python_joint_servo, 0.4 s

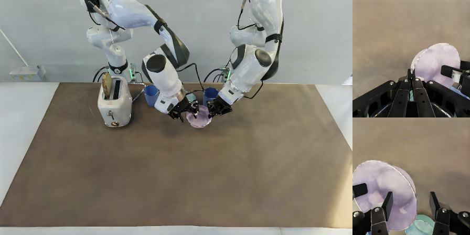R joints 20 18 15 -103 19 129 19, 530 28 156, -3 37 -93, 7 -92 -37, 58. L joints -18 2 -8 -121 -26 130 -11, 520 128 159, 3 -37 -93, 8 -93 37, 3. Camera 1047 -36 891, -58 1 -82, 0 100 1
right.servo_j([0.347, 0.311, 0.253, -1.794, 0.340, 2.252, 0.336])
right.gripper.move(0.058)
left.servo_j([-0.311, 0.037, -0.142, -2.115, -0.446, 2.264, -0.198])
left.gripper.move(0.003)

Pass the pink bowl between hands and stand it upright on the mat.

right.servo_j([0.346, 0.306, 0.253, -1.799, 0.340, 2.251, 0.335])
right.gripper.move(0.000)
left.servo_j([-0.312, 0.037, -0.140, -2.115, -0.448, 2.268, -0.196])
left.gripper.move(0.000)
